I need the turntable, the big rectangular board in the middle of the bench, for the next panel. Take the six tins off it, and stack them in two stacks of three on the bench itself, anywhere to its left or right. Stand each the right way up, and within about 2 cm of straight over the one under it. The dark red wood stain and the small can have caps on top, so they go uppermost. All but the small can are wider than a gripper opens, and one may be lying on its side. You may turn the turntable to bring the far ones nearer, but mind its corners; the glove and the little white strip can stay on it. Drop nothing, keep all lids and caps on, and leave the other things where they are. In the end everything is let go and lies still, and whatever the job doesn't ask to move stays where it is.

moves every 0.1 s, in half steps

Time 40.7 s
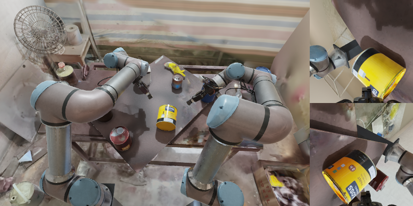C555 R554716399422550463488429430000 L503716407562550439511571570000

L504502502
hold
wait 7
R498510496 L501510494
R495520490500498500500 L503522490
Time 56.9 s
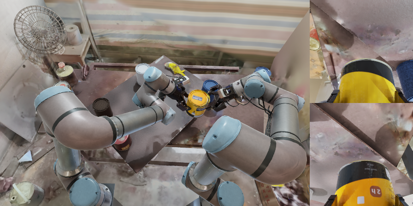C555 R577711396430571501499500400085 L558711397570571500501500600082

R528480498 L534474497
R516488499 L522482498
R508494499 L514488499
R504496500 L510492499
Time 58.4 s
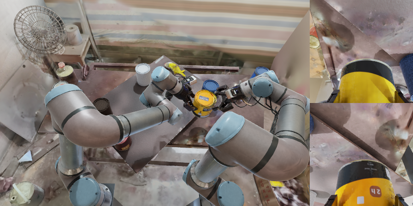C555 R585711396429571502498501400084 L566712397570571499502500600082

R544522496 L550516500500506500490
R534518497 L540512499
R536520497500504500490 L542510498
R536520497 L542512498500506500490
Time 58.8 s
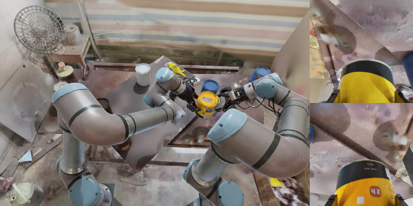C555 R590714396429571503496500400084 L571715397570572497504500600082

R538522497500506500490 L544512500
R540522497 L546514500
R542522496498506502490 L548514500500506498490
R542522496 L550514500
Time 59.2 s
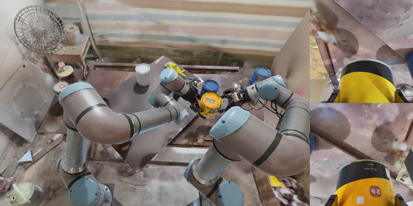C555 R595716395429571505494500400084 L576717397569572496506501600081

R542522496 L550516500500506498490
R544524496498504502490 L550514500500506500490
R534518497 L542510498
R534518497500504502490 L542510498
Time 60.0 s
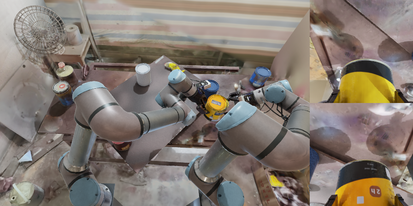C555 R605721395429570507490500401083 L586722397569572493509501600081

R542524496498504500490 L550516498
R542522496498504500490 L550516498500506498490
R542522496498506500490 L550514500500506498490
R534518497 L542510498
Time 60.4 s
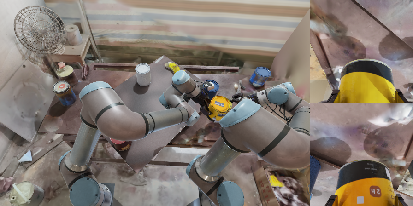C555 R610723395429570508488500401083 L591724397569572491511502599081

R534518497 L542510498
R534518497 L542510498500506500490
R536520497498504502490 L546512498
R540522497 L548512498
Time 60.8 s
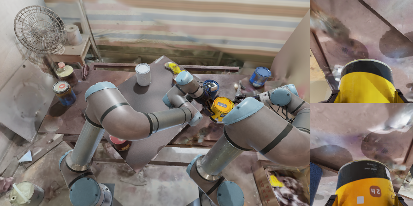C555 R615725394429570509486499401083 L596726397568572490513502599081

R540522497498504502490 L550514498500506500490
R542522496 L550514498500506498490
R542522496498506502490 L550514498500506498490
R542522496 L550514498500506498490
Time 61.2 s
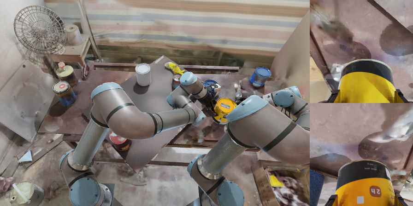C555 R620728394429570510485499401083 L601729397568572488514502599081

R532518497 L542510498
R534518497 L542510498
R534520497 L542510498
R536520497 L546512498502504500490
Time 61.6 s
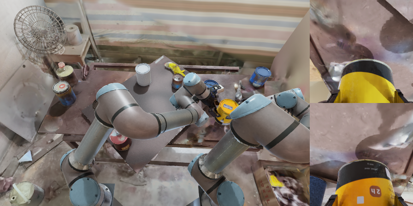C555 R624730394429570511484499401083 L605731397568572487516502599081

R540522497500502502490 L548514496
R540522497 L550514498
R542522496 L550514496
R542522496500502502490 L552516498
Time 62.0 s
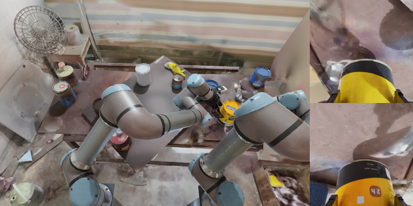C555 R630733394429569512483499401083 L611733397567573487517502599081

R542522496 L550516496
R532518497 L542512496500502498490
R528522498 L536514497
R522524498 L532516497
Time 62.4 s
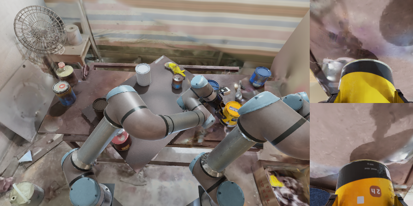C555 R634735393429569512482499402083 L615736397567573487517502598081

R520528498 L528520498
R518528498 L526520498
R516526499 L526518498
R514524499 L524516498
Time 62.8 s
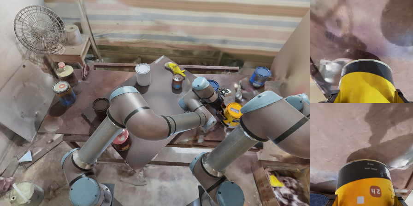C555 R637738393429569512482499402083 L618739397567573486517502598081

R512522499 L522514498
R510522499 L520514498
R510520497 L518512498
R508518497 L518510496
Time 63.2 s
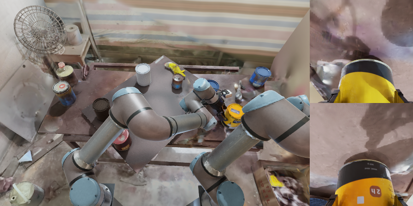C555 R639741393429569512482499402083 L620741397567573486517502598081

R508516497 L516508497
R506514497 L516506499
R506512499 L514504499
R504512500 L514504499
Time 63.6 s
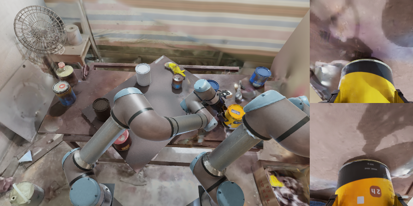C555 R640742393429569512482499402083 L621743397567573486517502598081

R504510500 L512502499
R502510498 L512502499
R502510498 L512502497
R502510498 L512500497
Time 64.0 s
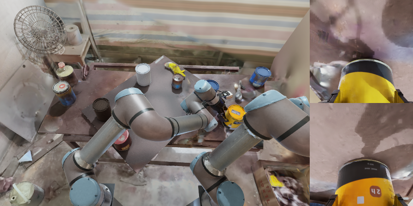C555 R640743393429569512482499402083 L621744397567573486517502598081

R502508498 L512500497
R502508498 L510500499
R500506498 L510498499
R500508500 L508498499
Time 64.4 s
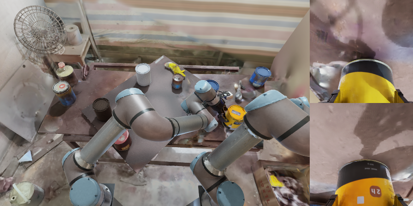C555 R641744393429569512482499402083 L622745397567573486517502598081

R498508498 L508500499
R498510498 L506502497
R496512498 L506504497
R500500500 L500500500
hold
R506492497 L498500500
R506490497 L496500498
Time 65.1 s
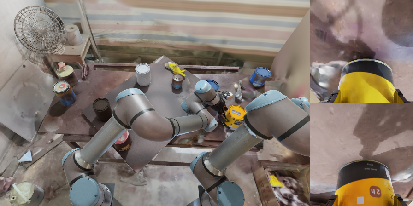C555 R642744393429569512482499402082 L622745397568572487517502598080

R508490497 L494498499
R506492497 L494498499
R506496497 L492496501
R504500498 L494494501
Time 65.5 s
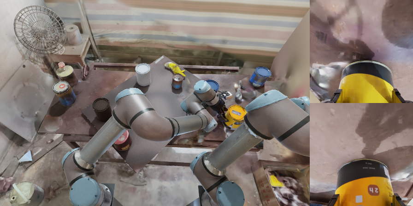C555 R642743393429569512482499402079 L622745397568572487517502598075

R506502497 L496494500
R506504497 L496494498500500500504
R506504497502500500514 L496494498
R506504497 L496494498500500500505
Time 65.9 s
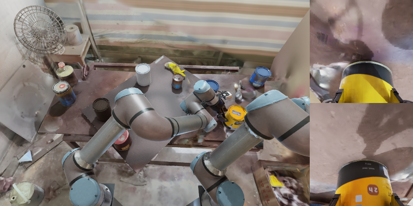C555 R643743393429569512482499402074 L621745397568572487517502598073

R504502500 L498494500500500500505
L500494500
R502502500500500500496 L500496500
R500502500500500500489 L500496500
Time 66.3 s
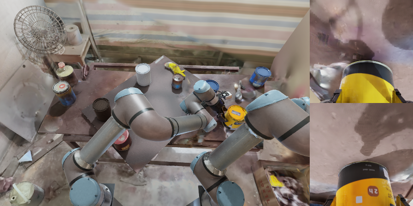C555 R643743393429569512483500402087 L621745397568573486517502598076

R500502500500500500489 L500496500
R500502500500500500489
R500500498500500500494
hold
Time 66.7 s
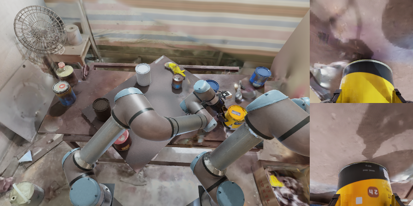C555 R643744393429569512483500402077 L621744397568572486517502598076

hold
hold
R512496497500500500511 L488498503500500500511
R524494496500500500511 L476496504500500500511
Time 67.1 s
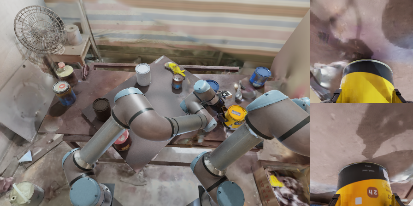C555 R643744393429569512483500402077 L621744397568572486517502598076

R522494496500500500511 L476496504500500500511
R536454493500500500511 L462452507500500500511
R545414490498500500507 L453408508
R544376498 L437368517
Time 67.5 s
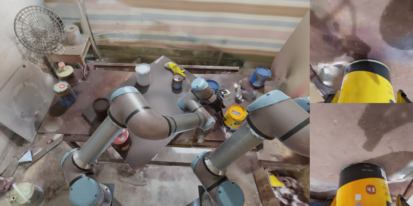C555 R647741392428569512483499402087 L617741398568572486518502598087

R541350507500498498500 L428344526500498500500
R529378510 L440374523
R495384541500496498500 L435382544500494500500
R466388567502494498500 L431390564500492500500
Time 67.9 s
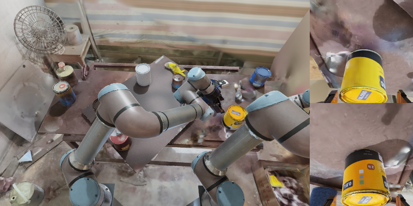C555 R651725393429569512483499401087 L610724400568572487517502599087

R438388596500490498500 L425390585502490500500
R418384615502488498500 L420386599502488498500
R432410594500490498500 L437412580502492498500
R424414601500490498500 L435414584502490498500
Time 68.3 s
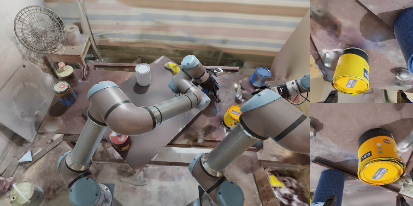C555 R643711405429570509488500401087 L600710411569572490512502599087

R421416607500490498500 L431414588502490498500
R430434594500492500500 L440432577502490498500
R439452582500492500500 L449450567500492498500
R451472564500494500500 L458470554500494500500
